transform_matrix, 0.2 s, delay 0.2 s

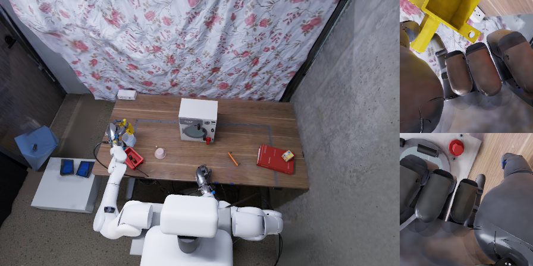R 411 -65 40, 83 -53 -17, -55 -80 -22, 31, tips -63 -141 232, -63 -183 231, -25 -141 141, -5 -144 132, 11 -151 128. L 614 494 229, 79 -41 -44, 39 91 -15, 15, tips -67 151 213, -68 179 218, -35 149 126, -21 153 116, -2 162 108. Camera -126 -21 1383, 52 2 -86, 7 -100 2
right matrix: 0.017 -0.552 0.834 0.411 -0.275 -0.804 -0.527 -0.065 0.961 -0.220 -0.166 0.040; gripper: 0.031; thumb: -0.063 -0.141 0.232; index: -0.063 -0.183 0.231; middle: -0.025 -0.141 0.141; ring: -0.005 -0.144 0.132; little: 0.011 -0.151 0.128
left matrix: -0.464 0.392 0.795 0.614 0.057 0.908 -0.415 0.494 -0.884 -0.147 -0.443 0.229; gripper: 0.015; thumb: -0.067 0.151 0.213; index: -0.068 0.179 0.218; middle: -0.035 0.149 0.126; ring: -0.021 0.153 0.116; little: -0.002 0.162 0.108

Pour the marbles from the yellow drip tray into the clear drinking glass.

right matrix: 0.018 -0.552 0.834 0.411 -0.274 -0.805 -0.527 -0.065 0.961 -0.219 -0.166 0.040; gripper: 0.030; index: -0.063 -0.182 0.231
left matrix: -0.223 0.394 0.892 0.580 -0.118 0.897 -0.426 0.517 -0.968 -0.200 -0.154 0.222; gripper: 0.000; middle: -0.035 0.149 0.125
